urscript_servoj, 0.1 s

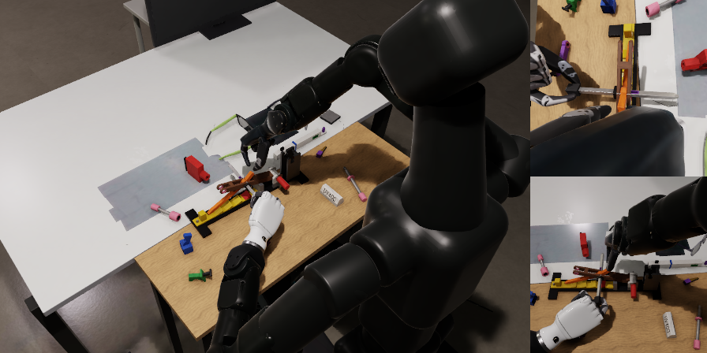R joints -116 -3 140 16 108 20 -13, 482 57 109, -17 46 -87, 98 4 -17, 17, tips -31 88 169, -32 131 176, -33 99 117, -52 101 114, -69 103 109. L joints -14 35 -37 -16 112 -5 17, 401 83 65, 86 -31 -41, -9 -88 47, 15, tips -7 92 172, -7 131 183, 6 98 122, 25 101 123, 44 103 122. Camera -267 552 1054, 55 -39 -74, -58 -81 0
servoj([-2.0244, -0.0601, 2.4482, 0.2804, 1.8863, 0.3536, -0.2196]) # right
rq_move(210) # right
set_thumb([-0.031, 0.088, 0.169]) # right
set_index([-0.032, 0.131, 0.176]) # right
set_middle([-0.033, 0.099, 0.117]) # right
set_ring([-0.052, 0.101, 0.114]) # right
set_little([-0.069, 0.103, 0.109]) # right
servoj([-0.2499, 0.6144, -0.6373, -0.2774, 1.9489, -0.0898, 0.2916]) # left
rq_move(216) # left
set_thumb([-0.007, 0.092, 0.172]) # left
set_index([-0.007, 0.131, 0.183]) # left
set_middle([0.006, 0.098, 0.122]) # left
set_ring([0.025, 0.101, 0.123]) # left
set_little([0.044, 0.103, 0.122]) # left

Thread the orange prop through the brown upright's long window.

rq_move(194) # right
set_thumb([-0.031, 0.089, 0.169]) # right
set_index([-0.032, 0.130, 0.175]) # right
servoj([-0.2509, 0.6118, -0.6358, -0.2750, 1.9415, -0.0898, 0.2930]) # left
rq_move(182) # left
set_index([-0.007, 0.130, 0.183]) # left
